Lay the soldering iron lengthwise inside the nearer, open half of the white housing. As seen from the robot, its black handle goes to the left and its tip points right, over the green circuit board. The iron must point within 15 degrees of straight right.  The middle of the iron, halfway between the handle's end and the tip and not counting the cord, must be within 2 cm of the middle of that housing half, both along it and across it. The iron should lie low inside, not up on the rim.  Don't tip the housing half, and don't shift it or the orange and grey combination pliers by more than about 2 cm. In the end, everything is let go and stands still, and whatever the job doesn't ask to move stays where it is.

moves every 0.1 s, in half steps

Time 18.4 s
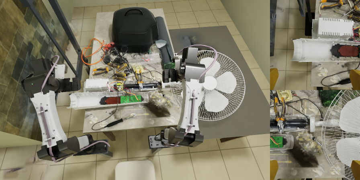C562 R552665357499588548600498506094 L414664343497587549600498509094

L512512493497508502500
L527524485495514504500
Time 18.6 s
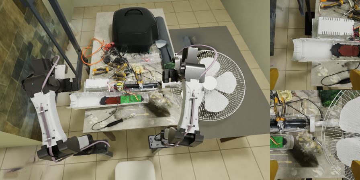C562 R552665357499588548600498506094 L415665342498588547600498508094

L560550466489532508494
L583564451487548512494
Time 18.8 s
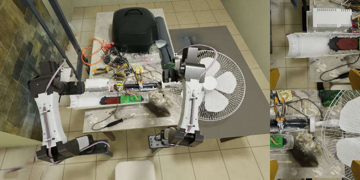C562 R552665357499588548600498506094 L420671339501591542600499500090

L602576440485564516486
L605584437483572520489
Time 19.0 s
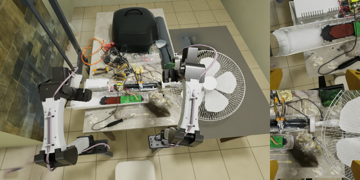C562 R552665357499588548600498506094 L427676335505593538599500487083

L605592437478580524484
L604596439476584525489
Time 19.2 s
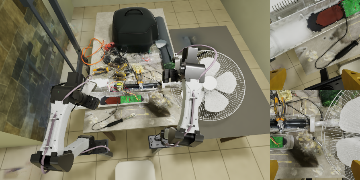C562 R552665357499588548600498506094 L437684329508596528593502464073

L599602442475584523485
L596606442477584522490
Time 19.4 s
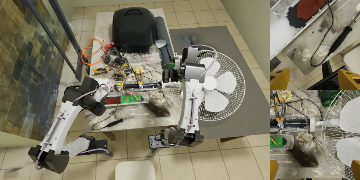C562 R552665357499588548600498506094 L447693324509598518581504442063

L586614449477578519489
L580620451477572519493
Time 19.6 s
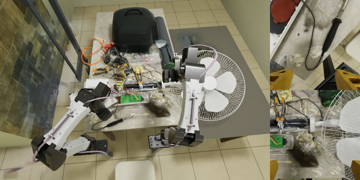C562 R552665357499588548600498506094 L456705318506600507562502421054

L559612462482558516500
L540602470484548512500
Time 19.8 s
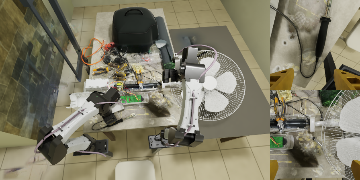C562 R552665357499588548600498506094 L461715315502600501549500413052

L520574483490530507500
L510554490494520505500
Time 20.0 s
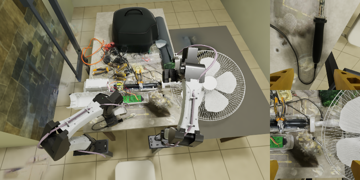C562 R552665357499588548600498506094 L462721314500600498543498410052

L506528495498512501500
L505514496500508500500
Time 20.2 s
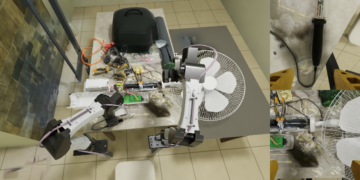C562 R552665357499588548600498506094 L463723314499600498541498409052

L503506498500506500500
L503504498
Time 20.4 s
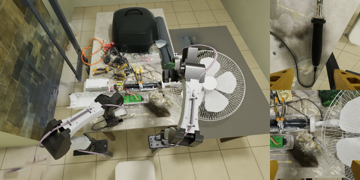C562 R552665357499588548600498506094 L463723314499600497541498409052

L504504499
L504504499
L502504499
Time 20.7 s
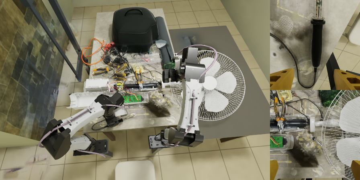C562 R552665357499588548600498506094 L463723314500600498540498408052

hold
hold
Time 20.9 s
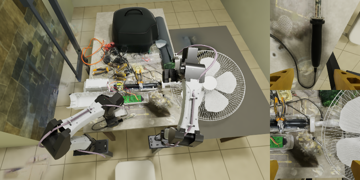C562 R552665357499588548600498506094 L463723314499600498539498408052

hold
hold
L498516494
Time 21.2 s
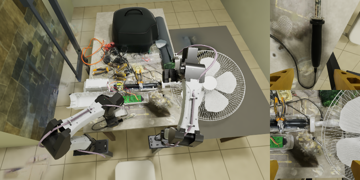C562 R552665357499588548600498506094 L463724314500600498539498408052

L495530486
L490550483
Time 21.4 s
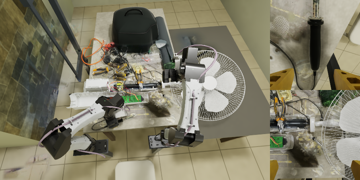C562 R552665357499588548600498506094 L463727313500600498538498407052

L491560487
L492560493
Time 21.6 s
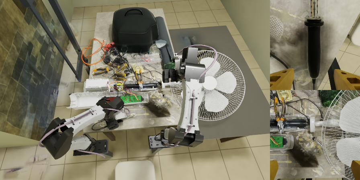C562 R552665357499588548600498506094 L462733312500600499538499407052

L494556495
L496544498
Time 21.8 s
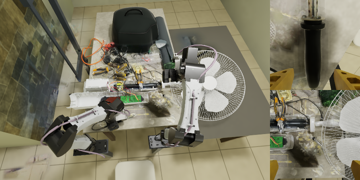C562 R552665357499588548600498506094 L462737312500600498537499407052

L497536500
L497524502
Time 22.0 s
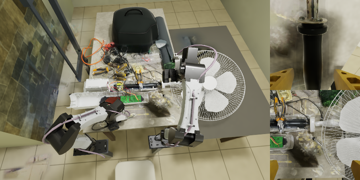C562 R552665357499588548600498506094 L462740312500600498537498407052

L497516502
L497508502
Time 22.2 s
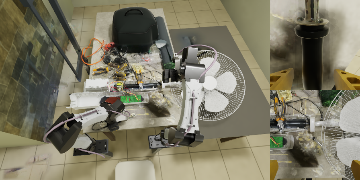C562 R552665357499588548600498506094 L462742312499600498537498407052

L497502502
hold
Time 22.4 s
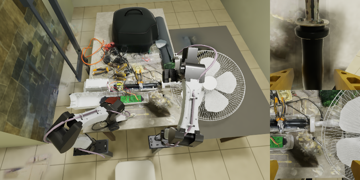C562 R552665357499588548600498506094 L462742312499600498537498407052

hold
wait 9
L497502502500498500460
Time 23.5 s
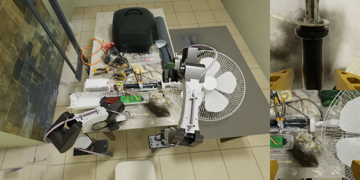C562 R552665357499588548600498506094 L462742312499600498537498407052

L497502502500498500460
L497502500500498500469
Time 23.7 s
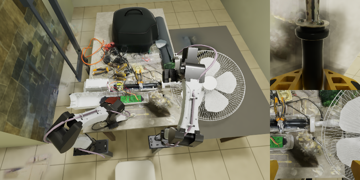C562 R552665357499588548600498506094 L462742313499600499537499407023

L497502500498500501477
L498502497498500501477
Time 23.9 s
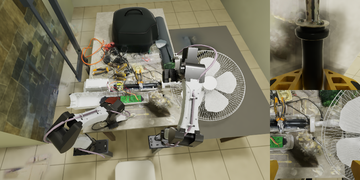C562 R552665357499588548600498506094 L462742313499600499537499407023

L499500498498500501477
L499482498
L499464498
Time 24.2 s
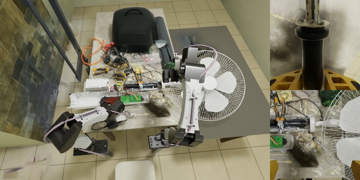C562 R552665357499588548600498506094 L461742312498600497537498407023

L504416505
L514372519507502492490
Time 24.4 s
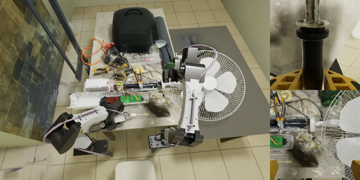C562 R552665357499588548600498506094 L459737308493599491537494407023

L513356565515510484490
L498364598517516483490
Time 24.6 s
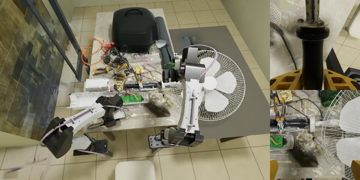C562 R552665357499588548600498506094 L459728311495600493537495407023

L468410623513528488490
L452448637511538492490
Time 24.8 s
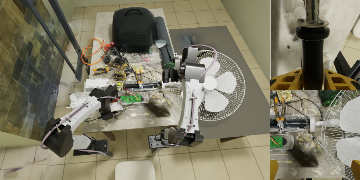C562 R552665357499588548600498506094 L455719323498600495535496406023

L439476639505544496490
L437482641505548496490
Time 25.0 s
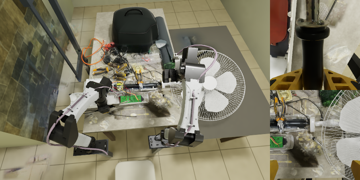C562 R552665357499588548600498506094 L450719334498600494528494404023

L446494626508546497490
L455508608509542496490
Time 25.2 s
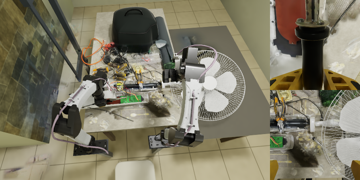C562 R552665357499588548600498506094 L445721343499600493519494402023

L475516571508532497490
L487516547509522498490
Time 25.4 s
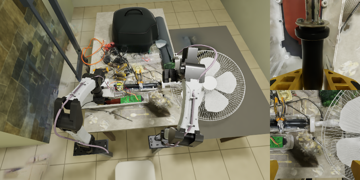C562 R552665357499588548600498506094 L442723347499600493513493401023

L499502528509514498490
L500492520509506498490
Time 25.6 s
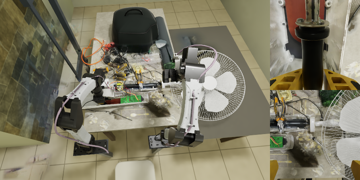C562 R552665357499588548600498506094 L443725349499600495509495401023

L498490514506504498490
L498490514
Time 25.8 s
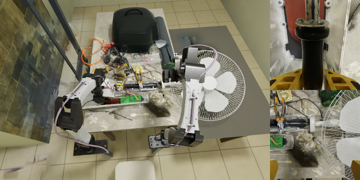C562 R552665357499588548600498506094 L443725349499600495508495400023

L498492514
L499492513
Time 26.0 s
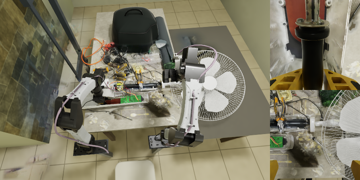C562 R552665357499588548600498506094 L442725349499600495507495400023

L500492510
L502492509
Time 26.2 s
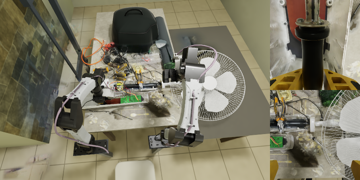C562 R552665357499588548600498506094 L442725350500600496507496400023

L502492509
L500492507
L500492507
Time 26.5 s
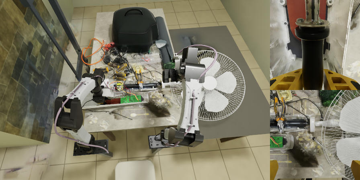C562 R552665357499588548600498506094 L442725350500600496507496400023

L502492506
L502492506
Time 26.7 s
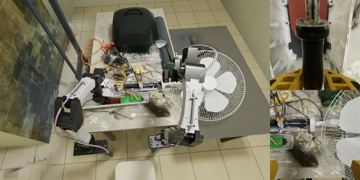C562 R552665357499588548600498506094 L442724350500600496507496400023

L502494503
L501496502
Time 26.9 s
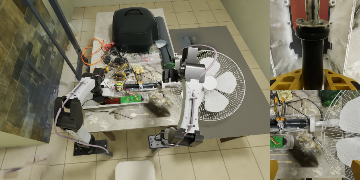C562 R552665357499588548600498506094 L442724351500600497507497400023

hold
hold
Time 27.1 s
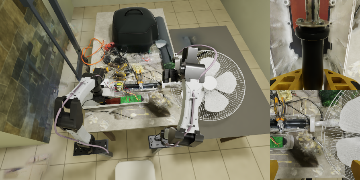C562 R552665357499588548600498506094 L442724351500600497507497400023

hold
L500504500
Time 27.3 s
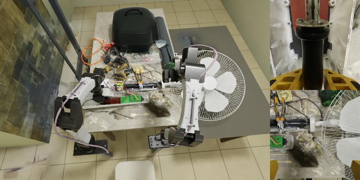C562 R552665357499588548600498506094 L442724351500600497507497400023

L500510500
L499526498
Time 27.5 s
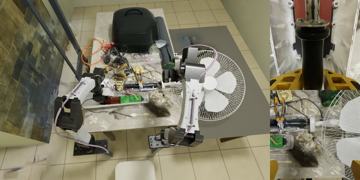C562 R552665357499588548600498506094 L442724352500600500507500400023

L498542494
L498560484491498502490
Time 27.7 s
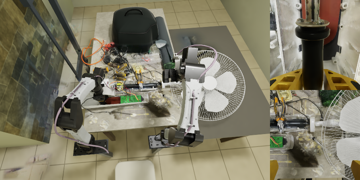C562 R552665357499588548600498506094 L443725354501600503507503400023

L497572475487498502490
L495572474485498503490
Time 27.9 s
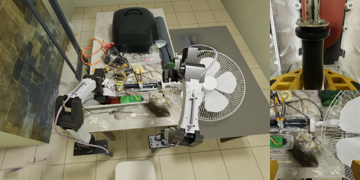C562 R552665357499588548600498506094 L443729354501600503507503400023

L494566472485498503490
L495554474487498502490
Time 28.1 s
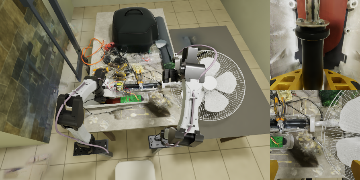C562 R552665357499588548600498506094 L443732354501600503507503400023

L497548475487498502490
L496540478487498502490
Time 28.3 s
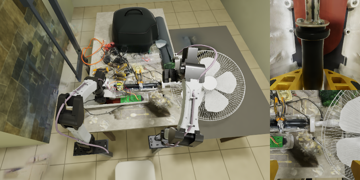C562 R552665357499588548600498506094 L443733354501600502507502400023

L496534478488498504490
L497530480490498503490
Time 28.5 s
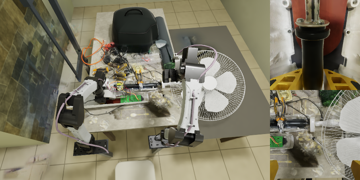C562 R552665357499588548600498506094 L443734354501600501507501400023

L497528480490498503490
L497528480490498503490
L497528480490498503490
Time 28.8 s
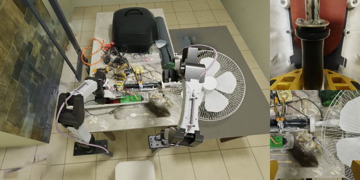C562 R552665357499588548600498506094 L443735353501600500507500400023

L496524481491500502490
L498514487494500502490
